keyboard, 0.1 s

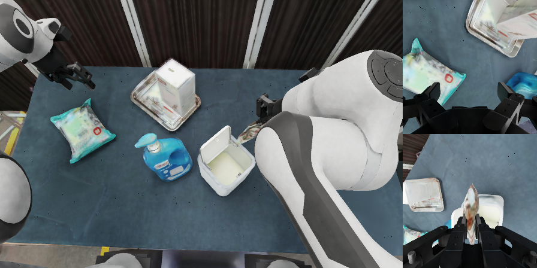R 146 553 255, -22 94 24, 64 33 -70, 11. L -373 646 428, 26 96 -8, 94 -27 -21, 85. Camera 892, -1 92 39, 100 1 0

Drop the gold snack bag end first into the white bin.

R> a8 s9 l1 x11 L> a11 s4 q2 l1 x1
